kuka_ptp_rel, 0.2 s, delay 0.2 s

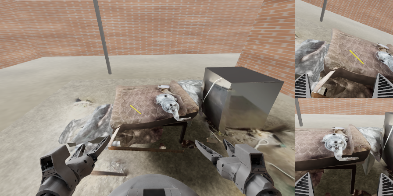R joints -125 4 11 -165 6 -22 8, 342 -267 311, 92 0 -38, 1 -100 2, 119. L joints 123 -18 -12 -167 -19 29 -14, 345 261 320, 93 -2 -36, 11 -94 32, 119. Base. Camera 38 24 754, 84 0 -54, -1 -100 -1

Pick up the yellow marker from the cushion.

SET_base({forward 10.1, left 0.0, turn_left 0.00})
